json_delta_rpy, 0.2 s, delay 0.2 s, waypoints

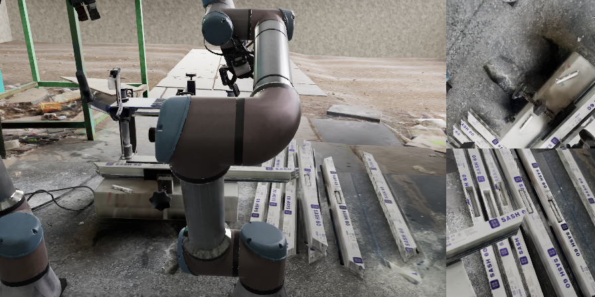R 351 -281 508, 25 -35 -90, -45 -87 21, 87. L 261 158 719, 11 -24 -96, 78 63 -7, 87. Camera -765 -224 772, 93 2 -37, 3 -100 1

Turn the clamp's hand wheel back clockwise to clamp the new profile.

{"right": {"position": {"x": 31.6, "y": 66.1, "z": -58.2}, "rotation": {"roll": 0.7, "pitch": 4.8, "yaw": 5.0}, "grip": 1.00}, "left": {"position": {"x": 1.1, "y": -2.1, "z": -1.2}, "rotation": {"roll": -0.1, "pitch": 0.3, "yaw": -0.4}}}
